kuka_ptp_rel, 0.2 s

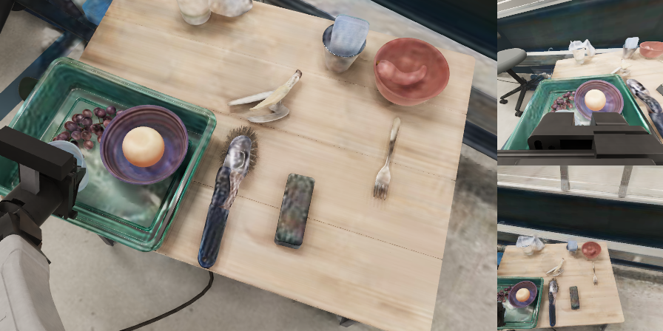R joints 61 105 71 -14 50 50, 309 339 117, 88 1 -48, -6 -99 -15, 3. Camera 148 1 756, 37 12 -92, 31 -95 0

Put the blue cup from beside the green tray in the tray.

PTP_REL {A1 -0.02, A2 1.96, A3 0.30, A4 -0.58, A5 -0.01, A6 0.02}
GRIP(0.0)
